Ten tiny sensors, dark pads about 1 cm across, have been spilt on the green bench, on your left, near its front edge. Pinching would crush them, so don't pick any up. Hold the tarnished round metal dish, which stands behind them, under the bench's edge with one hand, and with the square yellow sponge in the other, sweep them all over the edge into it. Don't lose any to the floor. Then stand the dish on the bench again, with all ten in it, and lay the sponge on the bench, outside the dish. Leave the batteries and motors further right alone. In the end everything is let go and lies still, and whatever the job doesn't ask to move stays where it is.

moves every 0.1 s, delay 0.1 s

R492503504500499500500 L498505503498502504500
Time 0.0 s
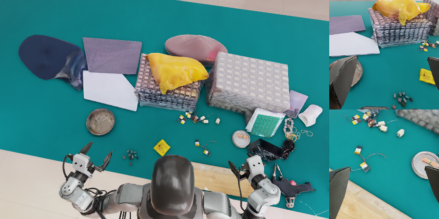C569 R579708278471560575594502534082e577704215 L443690284540526588591495459082e438709228

R485507507499497499500 L496511506496503508500
R468514514498493498500 L494516508494505512493
R457520519497491498500 L492518510493505514493
R446524522496489498500e512493515 L490523513491507519489e495484485
R439528521494488498500 L489526515490508523493e492479487
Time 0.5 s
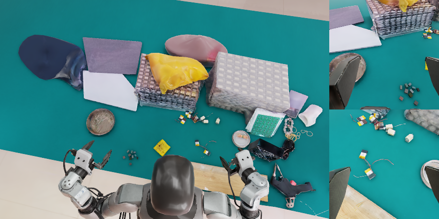C569 R570712285469561573592499540082e578706220 L441696286541538583589503454075e438707226

R436527516494486499500 L489529517490510524489
R441526511494488500500 L490528519491511524492
R450524504494489499500 L486531519489510526489
R456522500494491498500 L486532517488510526492
R464519498495492498500 L485532517488510526489
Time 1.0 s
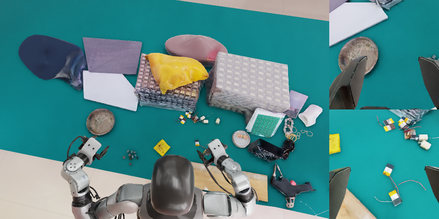C569 R547721293460565565585499553082e580708234 L436709293534565568576524439058e433699225

R468517496495493499500 L484531517489510526492
R472514497497494499500 L484531517489510526489
R474511497497494499500 L484531516489509525492
R472511497498494499500 L485529516489509524490
R470511496497493499500 L486526516490509523494
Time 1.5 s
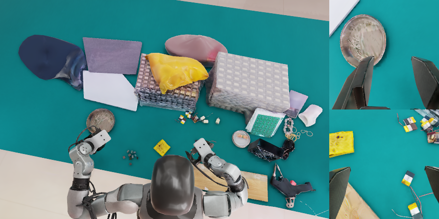C569 R535727294457568559580499559082e576711242 L430724300515585550554536424042e429691232

R462514494497492499500e488505518 L488522513492507520493
R456517493497491498500e484506521 L489519511493506517495
R448519491496490499500 L491514509495505513494
R446520491496489499500 L491511508496504511500
R456517492497491498500 L493509507497503509500e501486516
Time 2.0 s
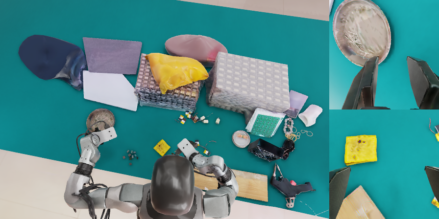C569 R517734293452571551573501568082e569714250 L427733305496592538535537414032e427684242

R469514495499494497500 L493508508497503509500e501486517
R483507497500496498500e497497510 L497504505498502505500
R491501499e504494508 L498502502
R496498499
R493496497500498502500 L500495505
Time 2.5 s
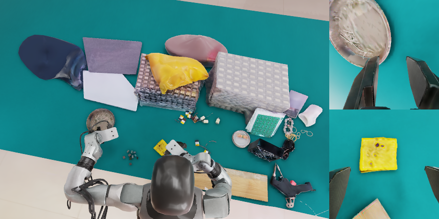C569 R508739292452574547570500572082e563715255 L425737306489593534529536411031e428681246

R495496499 L500494505
R495496499 L500493506
R496497499 L500494505
R498498499 L500495504
L500497503
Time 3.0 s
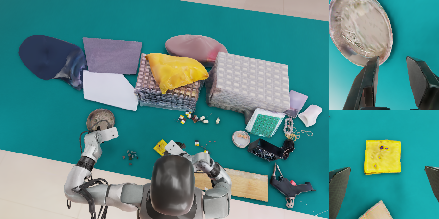C569 R507738291451574546569500573082e563715255 L425736307489593535528537411031e428680247

hold
hold
L500501499
hold
R499507500 L499509501
R498513500 L499518503
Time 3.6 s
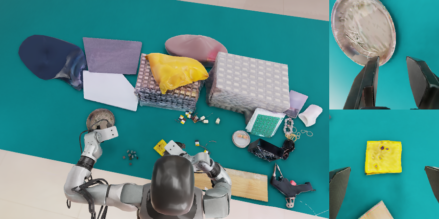C569 R507738291450574546568501573082e563715255 L425736308489593536528538412031e428681247

R497524502 L498531505499500500493
R497531502e510499491 L496541504498500501493
R497531504 L494539503497500502492
R496526504 L493533502497500503495
R495520505 L493524504498501503494
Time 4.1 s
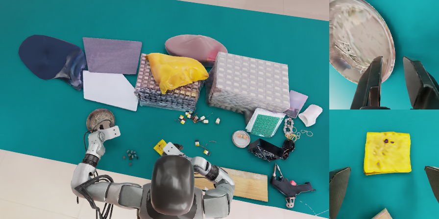C569 R505748291450574546568501573082e565715253 L425748311491593537530538412022e429690251

R497517505 L496521505
R499511504501501500494 L497513503499501501493
R500505503501501500494 L499507500499501501494
L501505497
L502504498
